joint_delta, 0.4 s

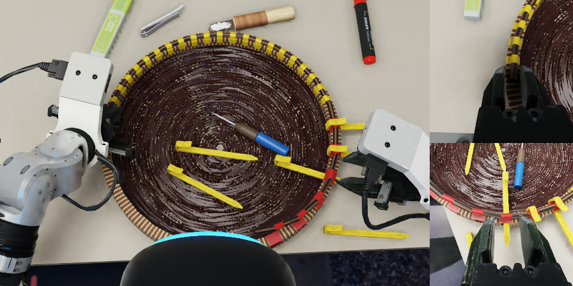R joints -14 -69 10 -14 37 26 56, 260 -156 88, 27 71 -65, 93 -37 -2, 25. L joints -31 38 -9 -9 -60 65 21, 361 149 47, 71 -18 -68, -24 -97 1, 14. Camera -2 0 864, 36 1 -93, 1 -100 -1

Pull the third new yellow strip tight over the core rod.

R575508454574497373546501 L500500500500500500500486
